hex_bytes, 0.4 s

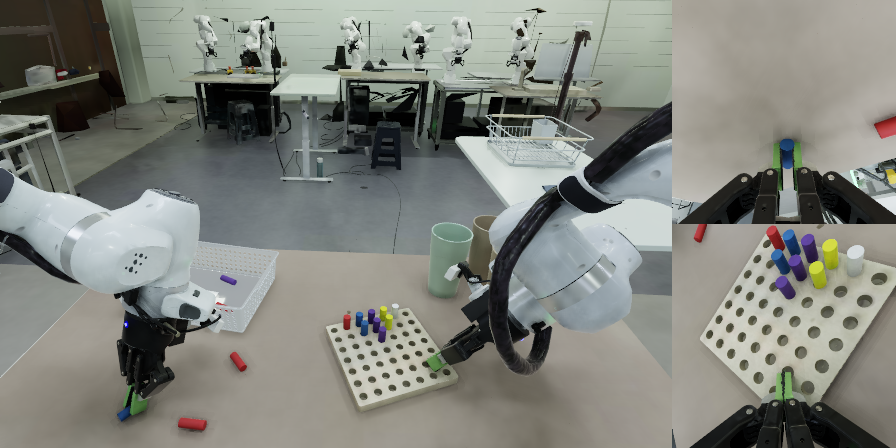R 182 534 478, -65 76 7, 53 38 76, 0. L -314 550 407, -24 93 -29, 78 0 -63, 12. Camera 565, 1 48 88, 100 -1 0

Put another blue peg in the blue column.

800800800800800800FED8BD8BA6FA9D595B715FFF
